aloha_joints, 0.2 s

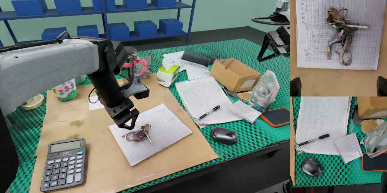R joints -13 77 98 -84 -6 -12, 274 -379 304, 46 -1 -89, 0 -100 1, 98. L joints -34 106 93 -64 9 37, 314 86 140, 9 -24 -97, -95 -30 -2, 85. Camera -48 128 512, 74 -23 -63, -30 -96 0
[-0.599, 1.851, 1.621, -1.122, 0.155, 0.651, 0.86, -0.234, 1.347, 1.710, -1.464, -0.099, -0.215, 1.00]

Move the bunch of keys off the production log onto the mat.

[-0.666, 2.023, 1.720, -1.074, 0.192, 0.779, 0.85, -0.234, 1.347, 1.710, -1.464, -0.099, -0.215, 1.00]
